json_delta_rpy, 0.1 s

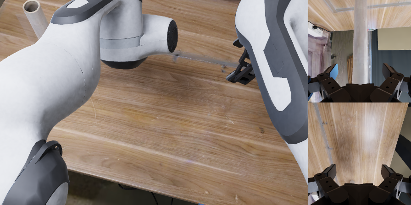R 551 -100 365, 0 35 -94, -100 1 0, 85. L 605 338 271, 15 90 -40, -99 16 -2, 85. Camera 115 -26 1042, 40 10 -91, 24 -97 0

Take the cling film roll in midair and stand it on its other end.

{"left": {"position": {"x": -0.2, "y": -1.8, "z": 1.3}}}
